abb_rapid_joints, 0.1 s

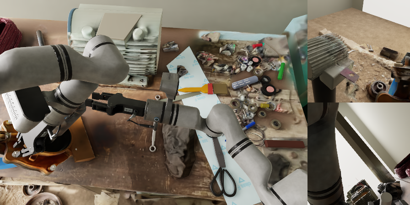R joints 51 122 -104 -52 -51 -51 116, 364 212 222, 8 99 8, 81 -2 -59, 38. L joints -87 -72 164 72 77 121 1, 228 369 190, -43 68 -59, 80 59 10, 19. Camera 127 33 648, 49 5 -87, 9 -100 0
T_ROB_R: MoveAbsJ [51.2,121.9,-103.8,-52.5,-51.2,-51.2,116.1], vmax, fine, tool0;
T_ROB_R: g_MoveTo 38.3;
T_ROB_L: MoveAbsJ [-87.3,-71.6,164.4,71.7,76.7,120.8,1.2], vmax, fine, tool0;
T_ROB_L: g_MoveTo 19.1;

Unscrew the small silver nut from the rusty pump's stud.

T_ROB_R: MoveAbsJ [53.2,121.7,-105.6,-51.0,-48.3,-49.4,114.9], vmax, fine, tool0;
T_ROB_R: g_MoveTo 37.3;
T_ROB_L: MoveAbsJ [-86.1,-70.8,164.3,73.9,77.2,119.8,3.2], vmax, fine, tool0;
T_ROB_L: g_MoveTo 17.9;
